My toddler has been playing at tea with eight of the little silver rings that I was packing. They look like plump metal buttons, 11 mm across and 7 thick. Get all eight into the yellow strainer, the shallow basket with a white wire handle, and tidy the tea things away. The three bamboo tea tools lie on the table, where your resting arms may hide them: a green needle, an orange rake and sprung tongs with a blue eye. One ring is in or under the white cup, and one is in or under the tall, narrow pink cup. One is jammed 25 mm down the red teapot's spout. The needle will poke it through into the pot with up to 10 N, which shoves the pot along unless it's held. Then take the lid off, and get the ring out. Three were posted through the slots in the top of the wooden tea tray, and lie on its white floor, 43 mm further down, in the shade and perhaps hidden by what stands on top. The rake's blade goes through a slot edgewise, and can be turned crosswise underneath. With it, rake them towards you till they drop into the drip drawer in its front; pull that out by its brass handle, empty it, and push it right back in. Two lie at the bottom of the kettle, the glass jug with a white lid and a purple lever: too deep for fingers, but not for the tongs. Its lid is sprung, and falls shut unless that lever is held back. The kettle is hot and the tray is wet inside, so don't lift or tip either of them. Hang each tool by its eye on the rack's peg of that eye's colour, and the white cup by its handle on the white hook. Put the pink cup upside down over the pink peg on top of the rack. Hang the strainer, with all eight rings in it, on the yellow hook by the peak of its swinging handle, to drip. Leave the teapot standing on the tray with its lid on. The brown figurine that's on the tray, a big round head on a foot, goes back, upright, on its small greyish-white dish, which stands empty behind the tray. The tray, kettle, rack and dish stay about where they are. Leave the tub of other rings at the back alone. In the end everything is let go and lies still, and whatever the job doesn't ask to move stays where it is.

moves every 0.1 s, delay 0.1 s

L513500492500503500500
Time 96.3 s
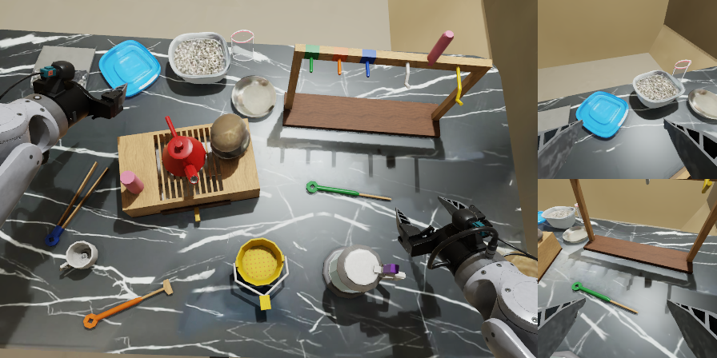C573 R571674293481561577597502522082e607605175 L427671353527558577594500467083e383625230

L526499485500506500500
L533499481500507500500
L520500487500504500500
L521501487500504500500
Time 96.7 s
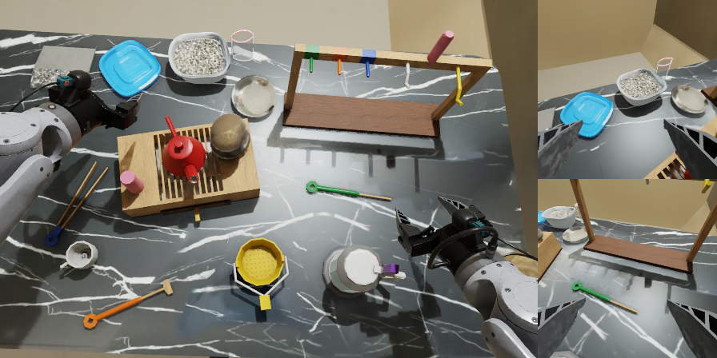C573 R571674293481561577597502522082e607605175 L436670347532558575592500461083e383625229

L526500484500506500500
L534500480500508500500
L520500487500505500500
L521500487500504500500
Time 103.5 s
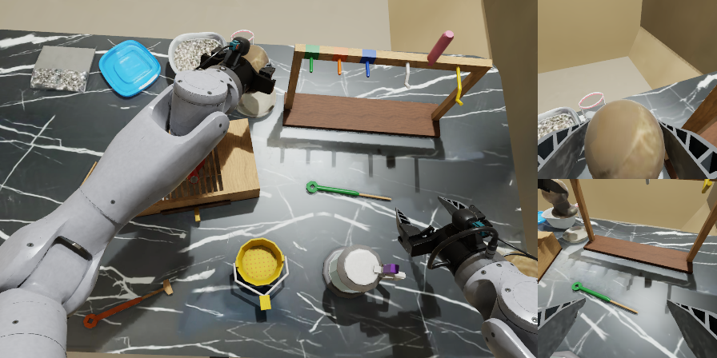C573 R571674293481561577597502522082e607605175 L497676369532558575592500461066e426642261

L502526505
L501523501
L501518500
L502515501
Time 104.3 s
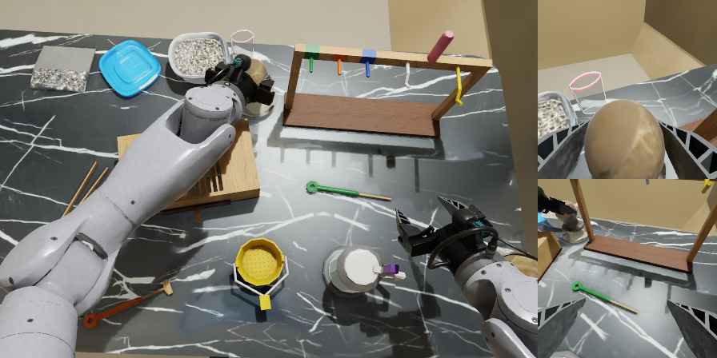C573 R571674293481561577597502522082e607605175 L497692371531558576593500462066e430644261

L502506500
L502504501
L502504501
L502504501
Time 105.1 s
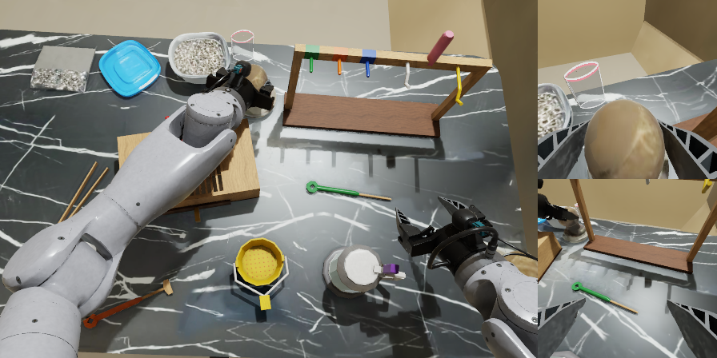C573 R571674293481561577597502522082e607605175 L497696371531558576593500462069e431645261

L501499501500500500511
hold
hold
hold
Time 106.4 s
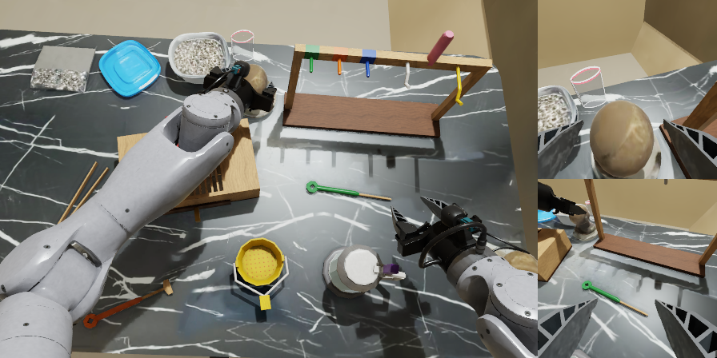C573 R564673293476563574596503529057e609605178 L496690366530558576593501462082e426645258

R474493504500493499500 L491486483502504499500
R468494503498491499500 L485485478503506499500
R461492503498488499500 L480482476504507499500
R475494503499492499500 L488489484502505499500
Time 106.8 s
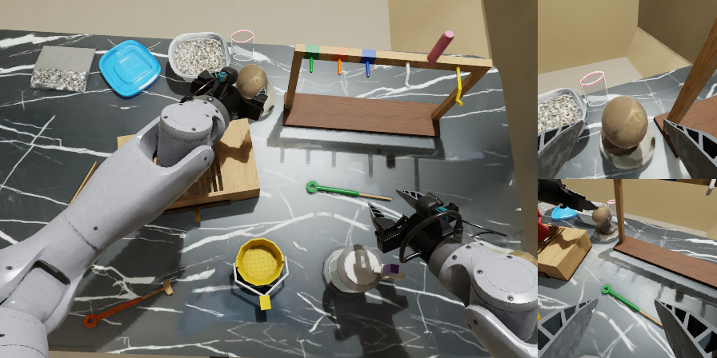C573 R552671295468564569591502540057e612604187 L492683359536555575590500457082e416645253

R475496502499492499500 L486492487503506499500
R468496503498490498500 L484492483505509498500
R462495503498488498500 L477493481506510499500
R474496502500492498500 L485497486503506500500
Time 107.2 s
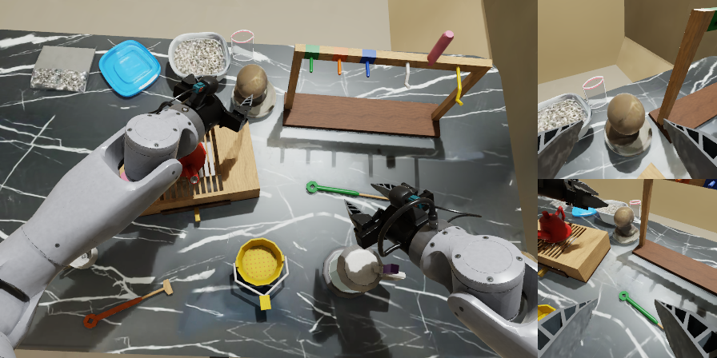C573 R543669296462566564587502549057e614601197 L487678354545550574586500448082e406642248

R475498502500492498500 L482496486503506499500
R467498502498490499500 L480492480505509497500
R462497504498488498500 L470493479506509498500
R476497504500492498500 L481497485504506499500
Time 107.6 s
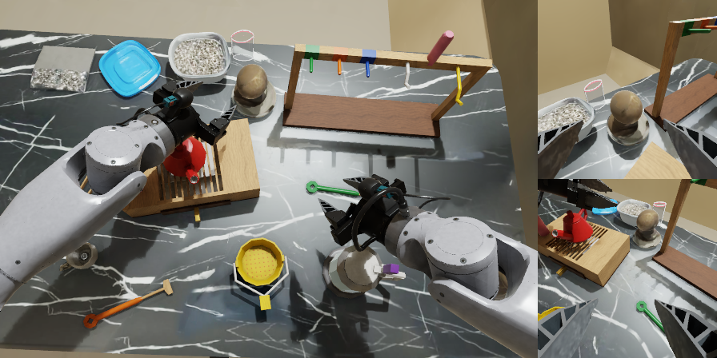C573 R531668297455568558580503560057e615596212 L480675347555543571579501439082e395636241

R475498503500492498500 L479497486503504499500
R469499503499490498500 L477493480504507496500
R462499503499488498500 L468495478505507496500
R475500502499492498500 L477499485503504499500
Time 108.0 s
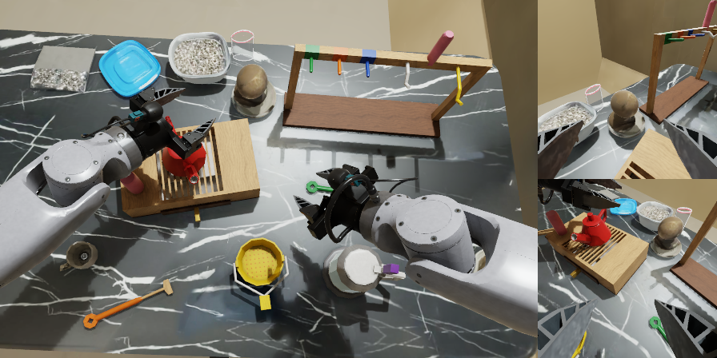C573 R518667300449570549571502571057e611591228 L470672340566534567571502430082e387629233

R474501502499492498500 L477503484501503500500
R468501502499490498500 L476498479502506499500
R462500502499488498500 L470501476502507500500
R474501501499492499500 L478502485501504501500
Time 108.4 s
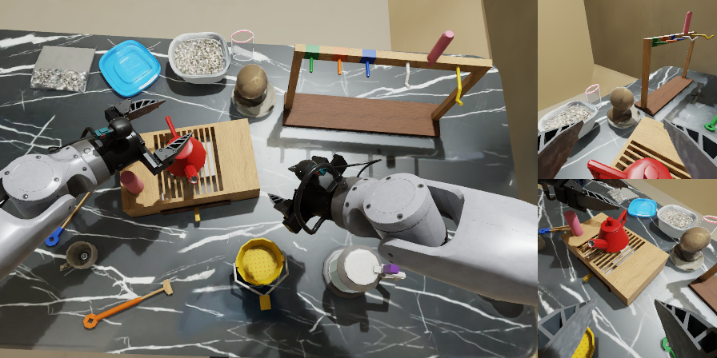C573 R506667301445572542561501579057e605587242 L461671332572530563565503424082e381622227

R475502502500492498500 L479505484500504503500
R469502502499490498500 L478504477501507503500
R462501502499489497500 L471507474500508504500
R475501502499493498500 L480506483499505503500
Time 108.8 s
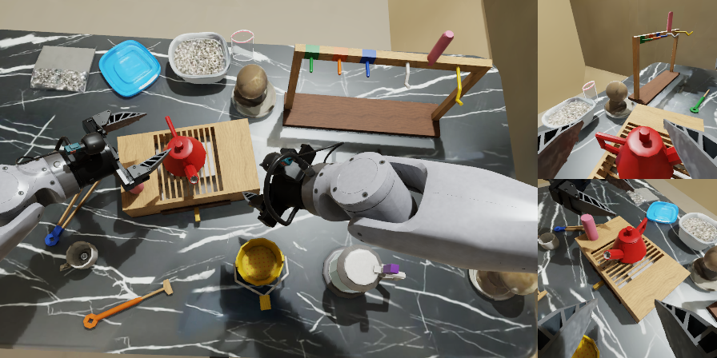C573 R496667302442574535552501585057e598585251 L453671326576530558559506419082e378616224

R474503501500492498500 L480507483499504504500
R469505502499490498500 L478508476499507504500
R462505502499488498500 L472511474499507506500
R475504502500493498500 L481507483499504504500
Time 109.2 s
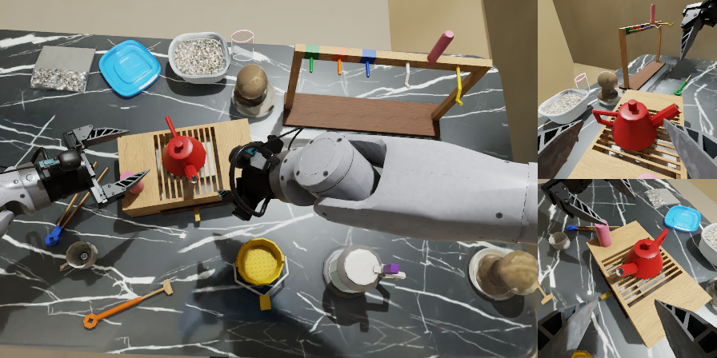C573 R483669304440576525540501592057e587584262 L443674317580535549549509413082e376609221

R475506501500493498500 L482509482498505504500
R470508502500491498500 L478511477498507504500
R464509503500489497500 L472514475498506506500
R475507500500492498500 L482510484498504504500
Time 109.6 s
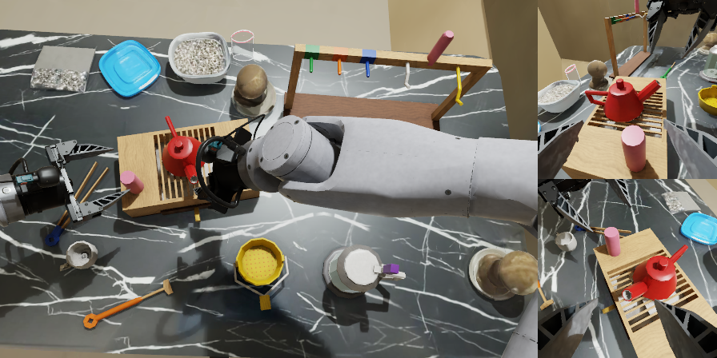C573 R472671306440578518529500596057e576585269 L435677309582541541541510409082e375605219

R475508501500493498500 L483511483497504504500
R470511502499491498500 L479513479497505504500
R464513502500490498500 L474516475497506505500
R476509500500493499500 L482512484498504504500
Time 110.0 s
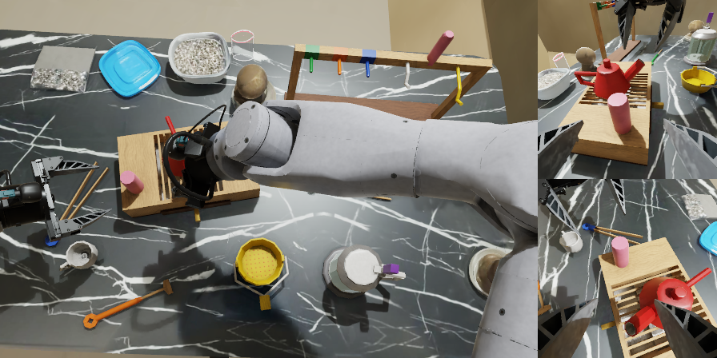C573 R462674307440580511518500598057e565587274 L429681302582546535534510407082e375603218

R475509500500493499500 L483512484497503504500
R470511503500491498500 L480515479496505504500
R464514501500490497500 L475519476496506505500
R476510500500493498500 L484513485498503503500
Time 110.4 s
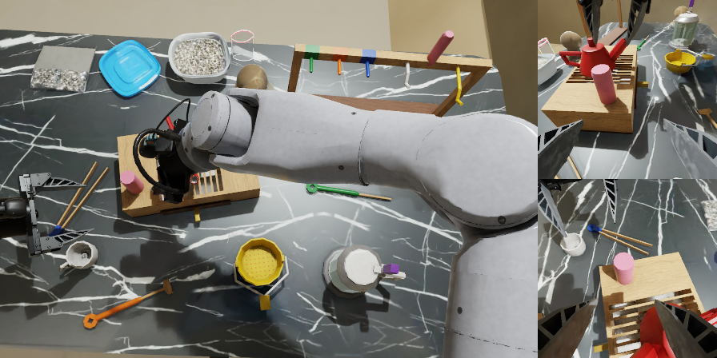C573 R450679308442581503505500600057e551590277 L419687294581553526525508404082e375602218

R489505499 L485513485497503503500
R499502500 L480515479496505504500
L477517478496505504500
L485513484497504503500
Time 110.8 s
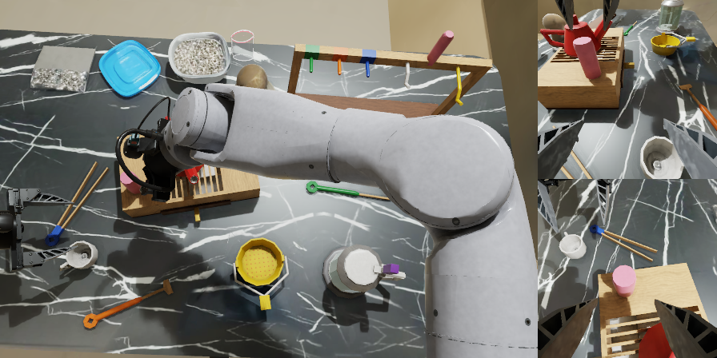C573 R446680308443582500501500600057e544592277 L411692287579558518519505402082e375603218

L488511487498503502500
L488509487498503502500
L488509488498502502500
L491507490498502502500
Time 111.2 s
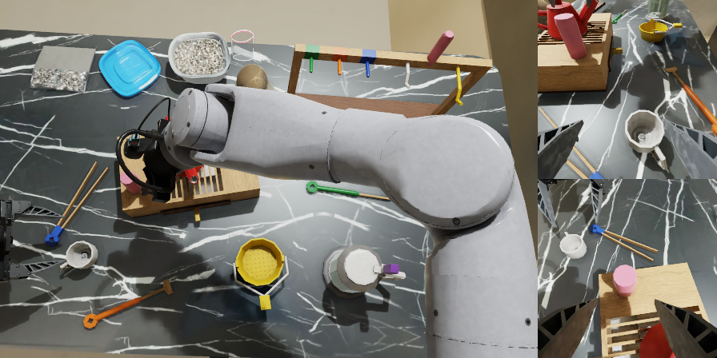C573 R446680308443582500501500600057e544592277 L406696282578561513514503401082e375605219

L493507491498502502500
L495505493
L496504494499501501500
L496504495
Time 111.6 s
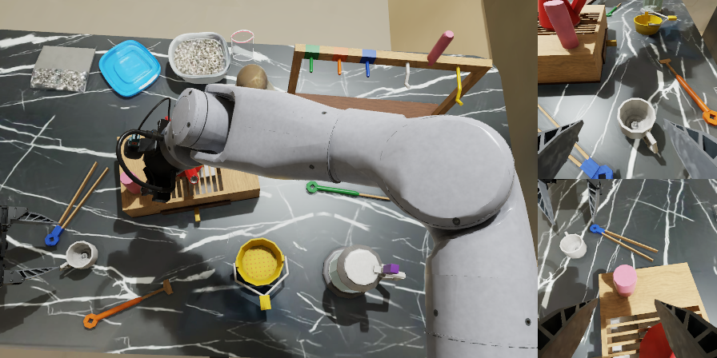C573 R446680308443582500501500600057e544592277 L403698279577563510512502401082e375606219

L497503496499501500500
L497503496
L497503497500501501500
L497503496
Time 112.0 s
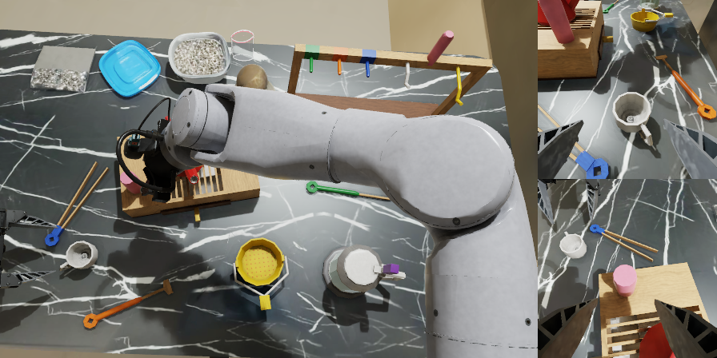C573 R446680308443582500501500600057e544592277 L401700277576564508511500401082e375607219

L499501497
hold
hold
hold
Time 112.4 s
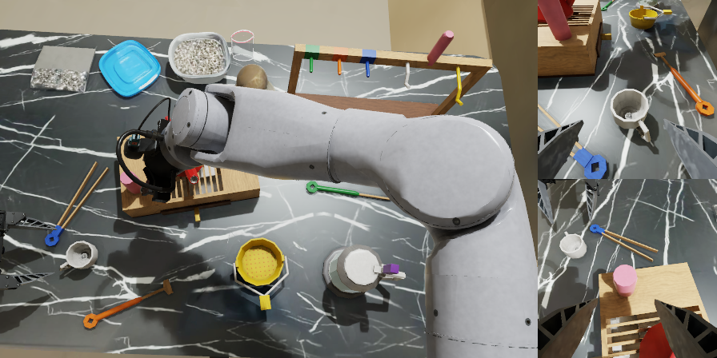C573 R446680308443582500501500600057e544592277 L401700277576565508510500401082e375606219

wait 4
R493509499
R488516499
R490513497
R491511498
R491512500
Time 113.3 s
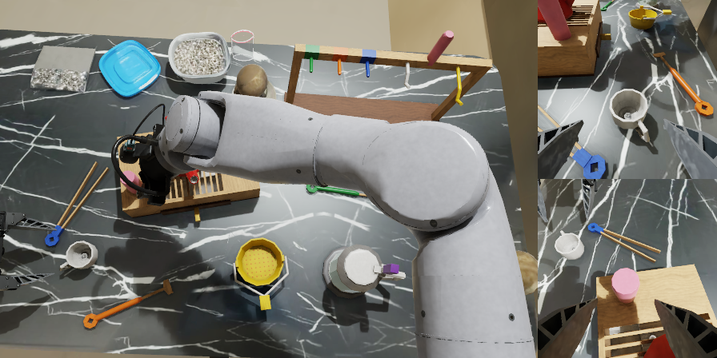C573 R442685308443582500501500600057e541595277 L401700276576564508510500401082e375606219

R491512499
R494507498
R495505499
R495506500
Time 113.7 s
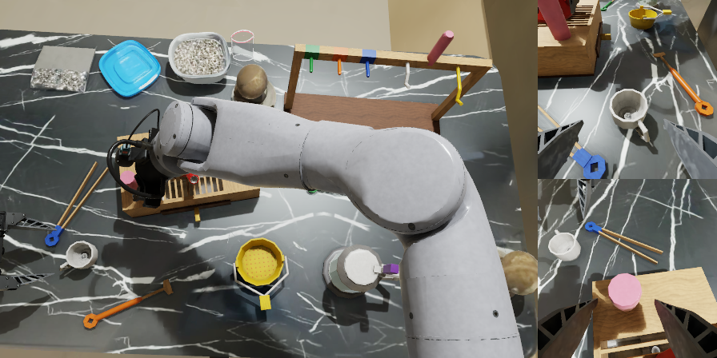C573 R440689308443582500501501600057e538598277 L401700276576564508510500401082e375606219

R496506500
R496505499
R496504499
R496504499
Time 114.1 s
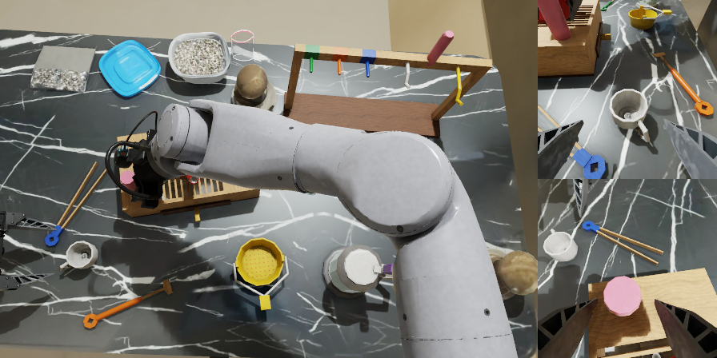C573 R438691308443582500501500600057e536600277 L401700276576564508510500401082e375606219

R497504499
R497503500
R498502500500500501460
R499501500500500501460
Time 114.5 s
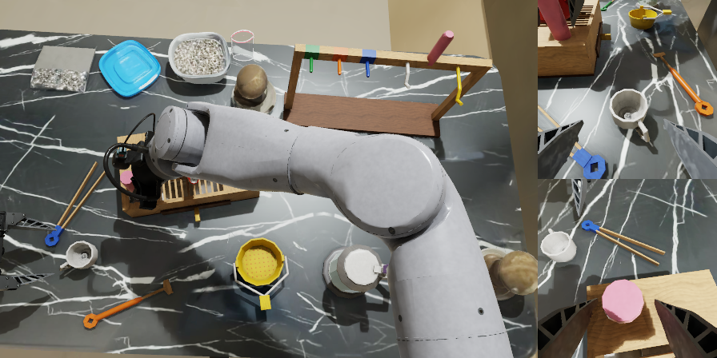C573 R437692308443582500501500600057e535601277 L401700276576564508510500401082e375606219

R500500500500501500474
R500500500500500500488
R500500500500500500488
R500500500500500500488
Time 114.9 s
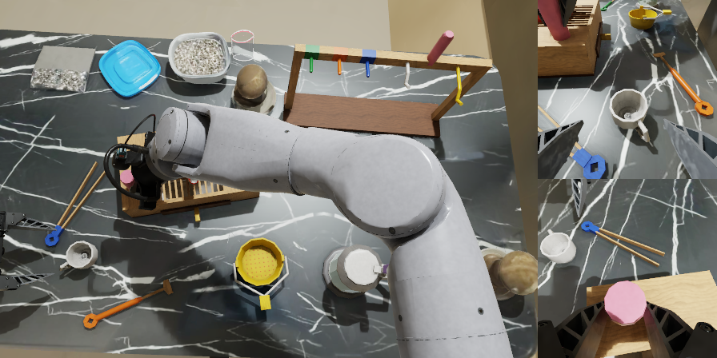C573 R437692308442581501501500600029e535601277 L401700276576564508510500401082e375606219

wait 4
R501477500
R502455500
R507453506501501500490
R515465509500501499490
R525478512499502498490
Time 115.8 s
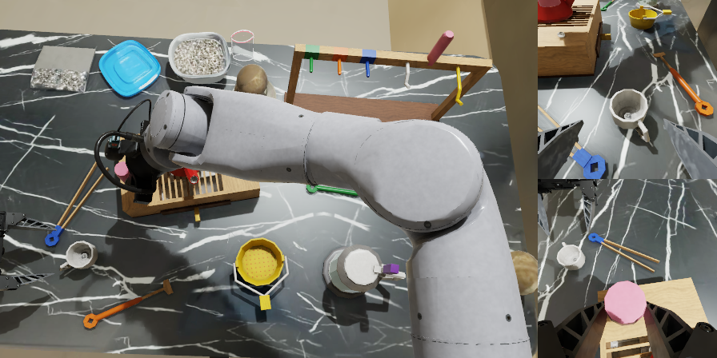C573 R439679308443582500502501600029e540593277 L401700276576564508510500401082e375606219

R531483514498502499490
R534486514498502499490
R521491511
R520491510499502499490
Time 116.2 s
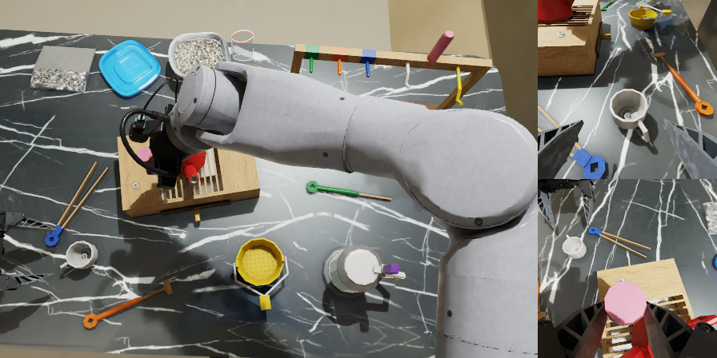C573 R451673312444583500504503600029e548588277 L401700276576564508510500401082e375606219

R527490509498502498490
R535488515498503498490
R523491511
R523491511499502499490
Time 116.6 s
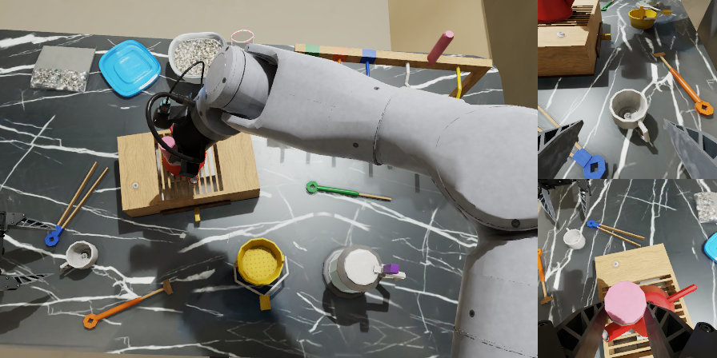C573 R461670316446584499507506600029e554584276 L401700276576564508510500401082e375606219

R528489511499502499490
R534488515499504498490
R522491510499503499490
R522491510499503500490
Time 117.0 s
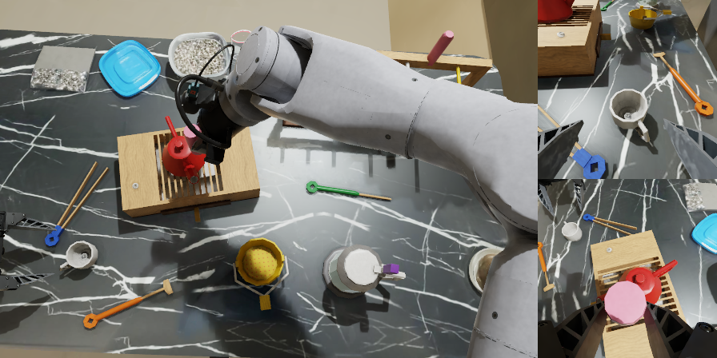C573 R471666319447585499510508599029e561581274 L401700276576564508510500401082e375606219

R528489511499503499490
R534487515499505499490
R522491509500503500490
R523492509500503500490
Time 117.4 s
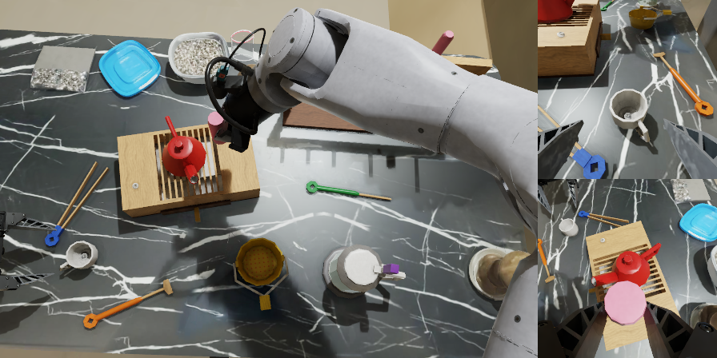C573 R482662323447585500515509598029e566579271 L401700276576564508510500401082e375606219

R528489510499504500490
R534486515499506500490
R522491511500504500490
R522491511500505499490
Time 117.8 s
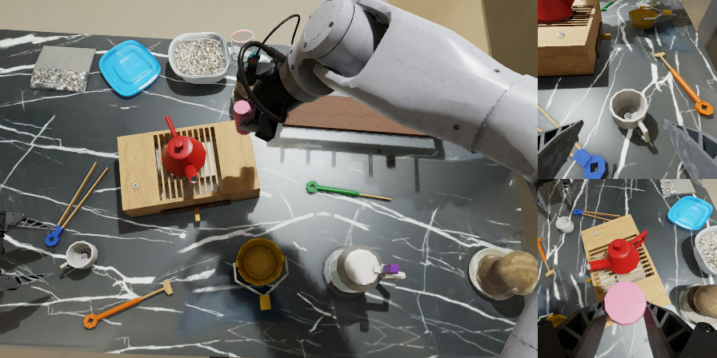C573 R493659326447585502520511597029e572577269 L401700276576564508510500401082e375606219

R528489511499505499490
R534487514500506500490
R523491510500505500490
R523491510500505500490
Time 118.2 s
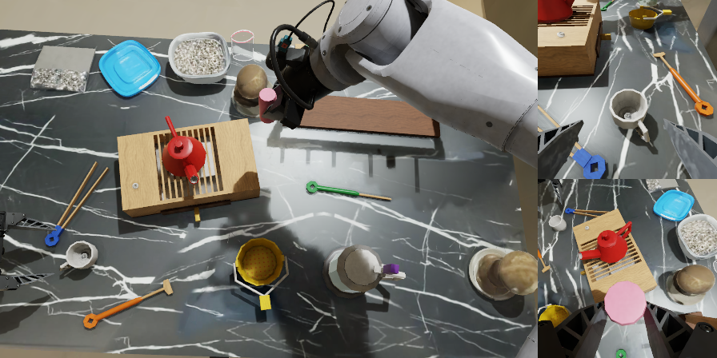C573 R503655330448585505527511596029e577576266 L401700276576564508510500401082e375606219

R528489511500506500490
R534487515501507500490
R522490510500504500490
R522490510500505500490
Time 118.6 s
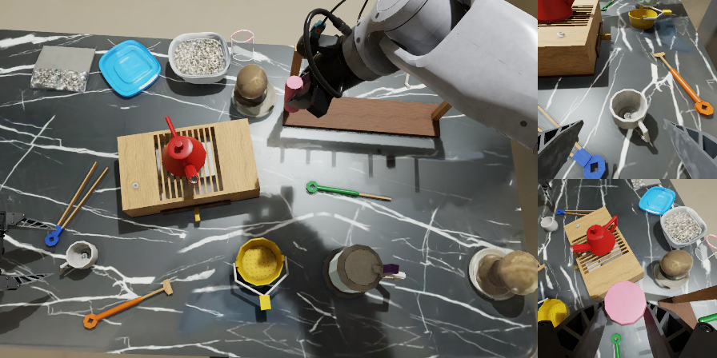C573 R513652333449585508533511594029e581575263 L401700276576564508510500401082e375606219

R528489511501506500490
R535487514501508500490
R523491509500505500490
R522490509501505500490
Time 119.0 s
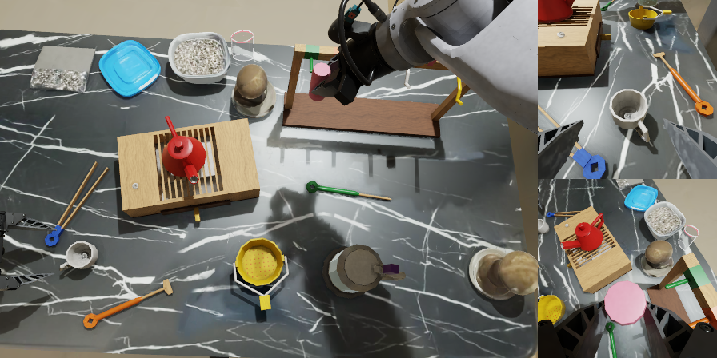C573 R523649337450585512541511591029e585574260 L401700276576564508510500401082e375606219

R528489511501507500490
R535487514501508500490
R523491509501505500490
R522490510502505500490
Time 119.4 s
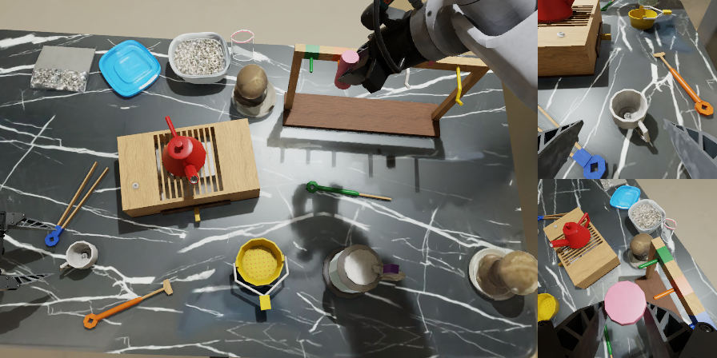C573 R535645341451585518549510587029e588573257 L401700276576564508510500401082e375606219

R528489512502507500490
R534487514502509500490
R522491508501505500490
R522490508501505500490
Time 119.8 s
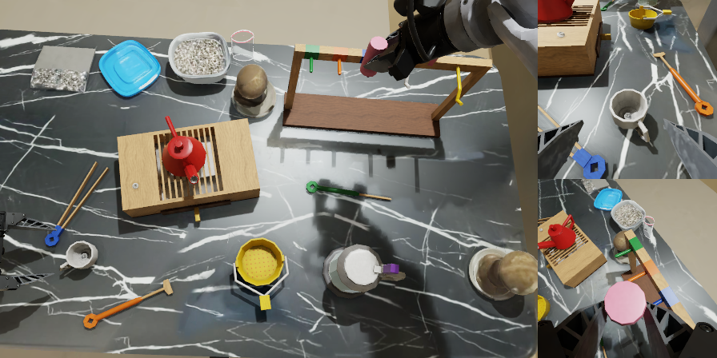C573 R545641345453585524556508582029e591573254 L401700276576564508510500401082e375606219

R528489511502507500490
R535487514503509500490
R523491509502506500490
R522491508502505500490
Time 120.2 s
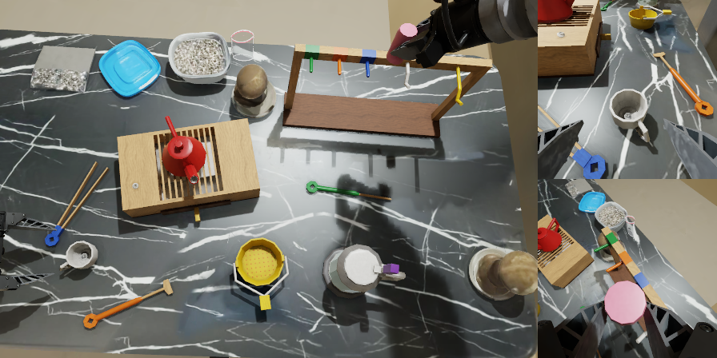C573 R556637349456584530564506577029e592573253 L401700276576564508510500401082e375606219

R528489511503507500490
R532487513503508500490
R522491509502506500490
R518492507502505500490
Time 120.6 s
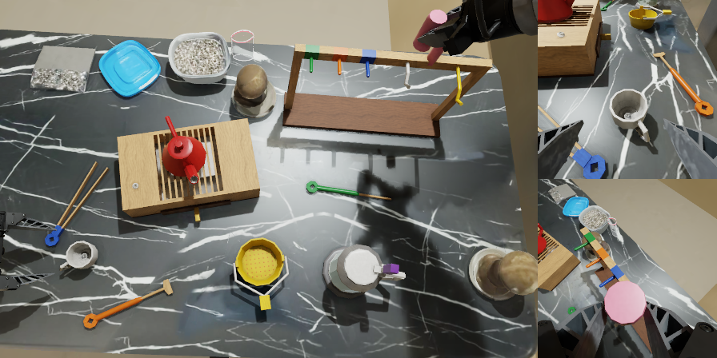C573 R565634352459583536570503572029e594573251 L401700276576564508510500401082e375606219

R517492506502504500490
R517492506501504500490
R514494505501503500490
R511496505501503500490
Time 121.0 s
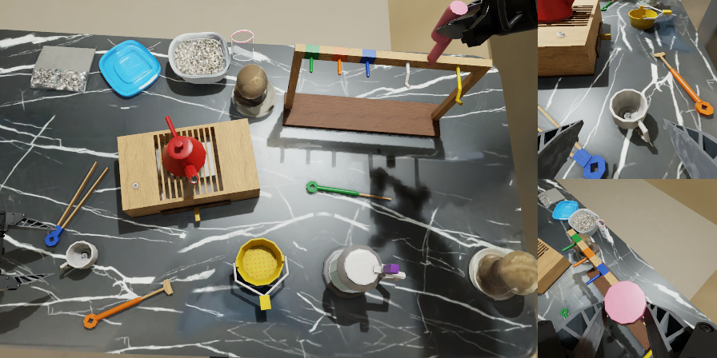C573 R573631354461583541574501567029e594573251 L401700276576564508510500401082e375606219

R508497503
R506497502501502500490
R505498502
R504497502
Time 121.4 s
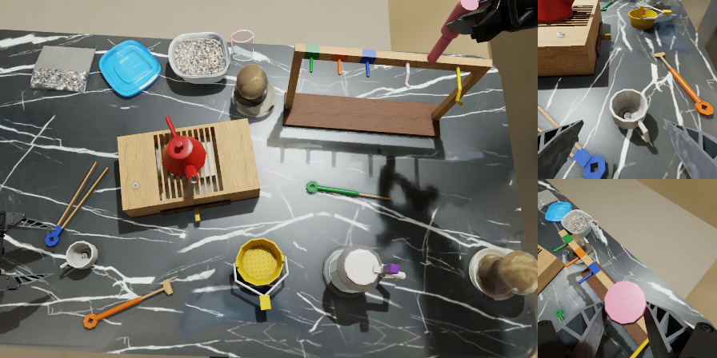C573 R576631356463582543576500565029e594573251 L401700276576564508510500401082e375606219

R504496502500501501490
R504498502
R503498502500501500490
R502499501
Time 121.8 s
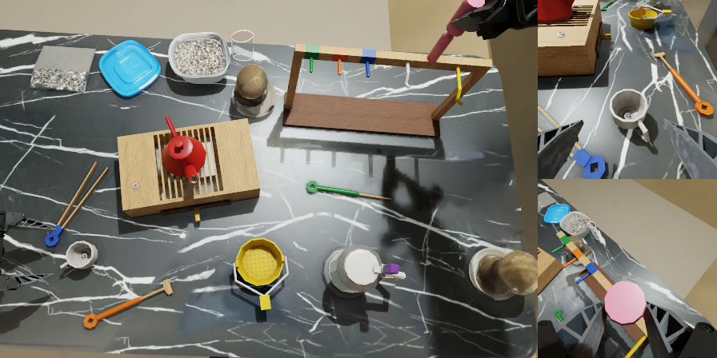C573 R578630356463582544577501564029e594573251 L401700276576564508510500401082e375606219

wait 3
R500501501
R500503501
R500504501501500500490
R499504502
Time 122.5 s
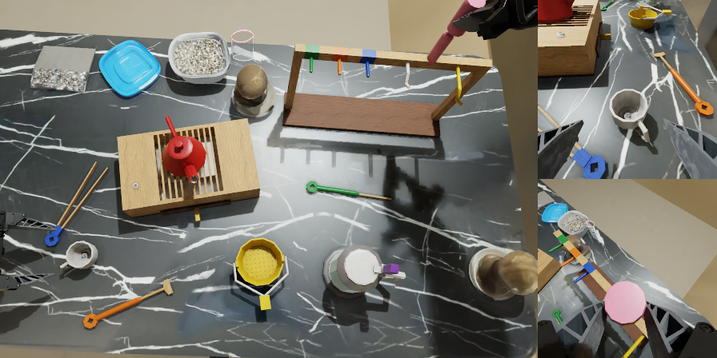C573 R579630357464582544577500563029e594574251 L401700276576564508510500401082e375606219

R498505501
R499505501
R499504501501499500490
R499504502
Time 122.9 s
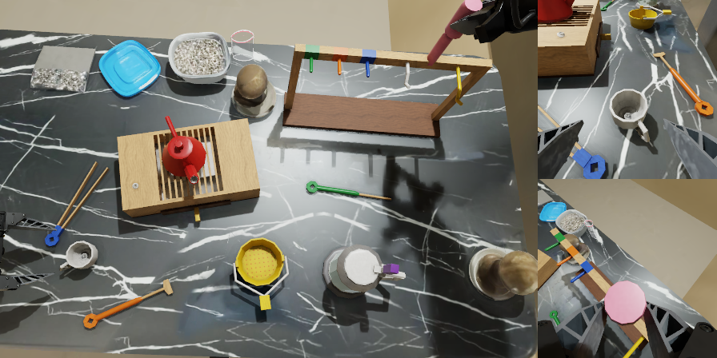C573 R579632357464582545577499564029e594575251 L401700276576564508510500401082e375606219

R499504501
R499504501
R499503501
R498504501
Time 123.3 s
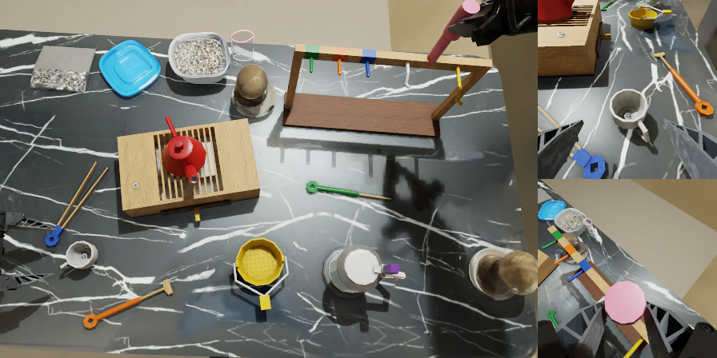C573 R579634357464582545577499564029e594575251 L401700276576564508510500401082e375606219

R498504501
R499505500
R500505500
R500506500
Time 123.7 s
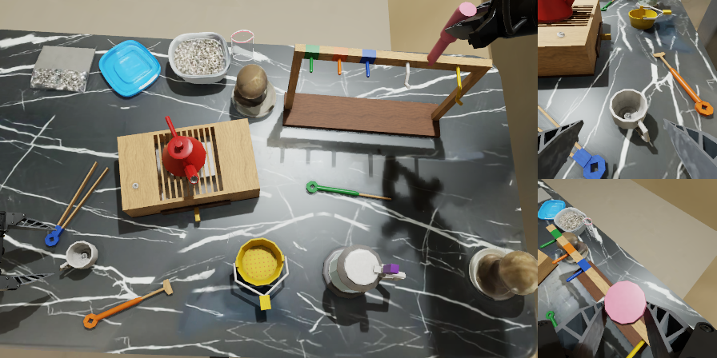C573 R579636357464582545577499564029e595576252 L401700276576564508510500401082e375606219

R500505500
R500505500
R500505501
R500505501
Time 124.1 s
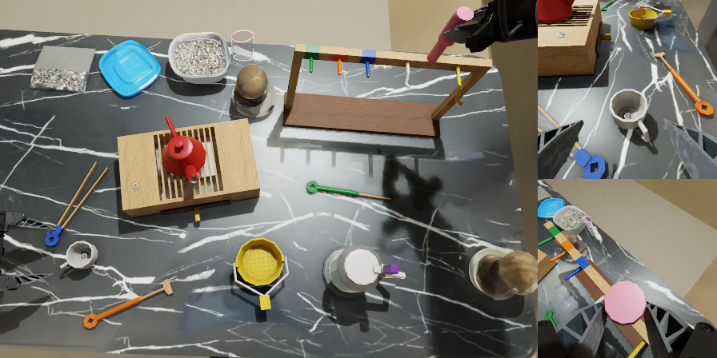C573 R579638357464582545577499564029e595577252 L401700276576564508510500401082e375606219

R500505501
R500504501
R500505500
R500503500
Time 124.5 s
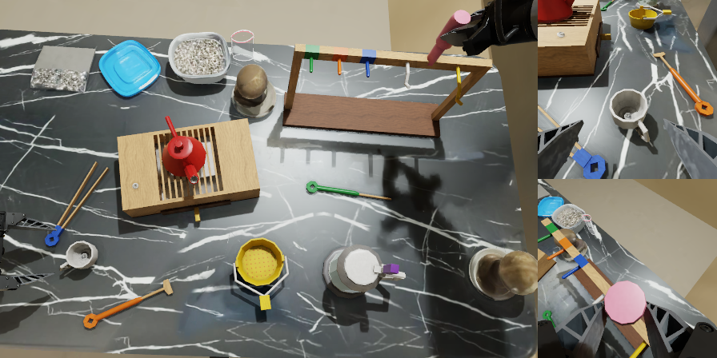C573 R579640357464582545577499564029e595578252 L401700276576564508510500401082e375606219

R500503500
R500504501
R500505501
R500505500
